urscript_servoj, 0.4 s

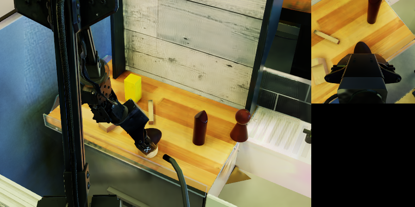R joints 32 21 45 -74 27 134, 267 82 37, 43 -26 -87, -54 -84 -1, 40. Camera -192 -222 604, 65 39 -65, 52 -86 0
servoj([0.5590, 0.3689, 0.7901, -1.2867, 0.4782, 2.3366])
rq_move(57)

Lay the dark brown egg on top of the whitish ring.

servoj([0.5590, 0.3694, 0.7904, -1.2884, 0.4781, 2.3383])
rq_move(0)
